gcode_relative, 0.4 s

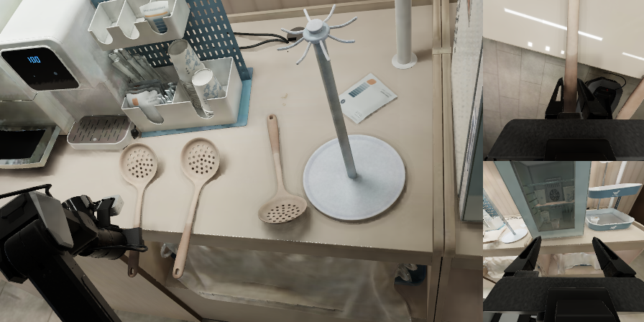R 125 -328 234, 100 3 1, 3 -99 -11, 91. L 312 602 1, 33 8 -94, 25 -97 0, 23. Camera -5 4 871, 50 36 -79, 22 -93 -29

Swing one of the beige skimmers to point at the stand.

T2 G91 G1 X0.8 Y-0.2 Z2.1 A0.1 B0.0 C0.0 S0.0
